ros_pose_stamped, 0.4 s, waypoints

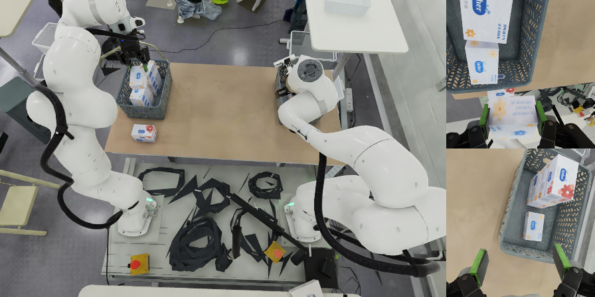R 437 -291 258, 49 -11 -86, 34 -89 30, 82. L 517 378 263, -35 -14 -93, 2 -99 14, 55. Camera -221 -24 1069, 42 2 -91, 4 -100 0
right_pose: {position: {x: 0.4372, y: -0.2910, z: 0.2576}, orientation: {x: 0.943, y: 0.208, z: 0.238, w: 0.109}}
right_gripper: {position: 0.0815}
left_pose: {position: {x: 0.5172, y: 0.3775, z: 0.2625}, orientation: {x: 0.982, y: -0.004, z: -0.178, w: 0.070}}
left_gripper: {position: 0.0552}

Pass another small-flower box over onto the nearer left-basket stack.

right_pose: {position: {x: 0.4617, y: -0.3772, z: 0.1647}, orientation: {x: 0.988, y: 0.107, z: 0.110, w: 0.021}}
left_pose: {position: {x: 0.5338, y: 0.4151, z: 0.1786}, orientation: {x: 0.965, y: -0.064, z: -0.255, w: -0.017}}
left_gripper: {position: 0.0159}
